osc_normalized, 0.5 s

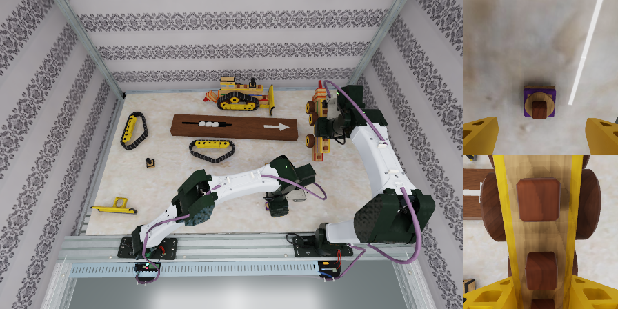R 358 -323 200, 50 -3 -87, -3 -100 2, 31. L 144 -144 59, -1 -4 -100, -99 -14 1, 64. Camera -102 2 848, 49 1 -87, -1 -100 -1

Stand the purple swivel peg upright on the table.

[0.002, 0.000, -0.003, 0.000, 0.000, 0.000, 1.00, 0.010, 0.010, -0.162, 0.014, -0.008, 0.004, -0.37]
